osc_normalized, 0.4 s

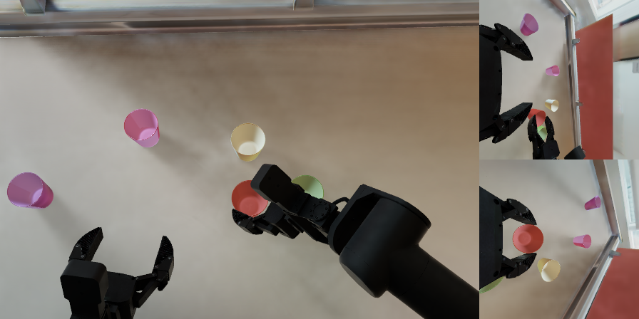R 347 16 106, 37 53 -76, 82 -57 0, 75. L 267 218 222, 81 -14 -57, -16 -99 1, 105. Camera 161 40 971, 29 -1 -96, -3 -100 0

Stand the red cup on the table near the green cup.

[-0.001, 0.014, -0.119, -0.003, 0.000, 0.021, -0.86, 0.000, 0.000, 0.000, 0.000, 0.000, 0.000, -1.00]
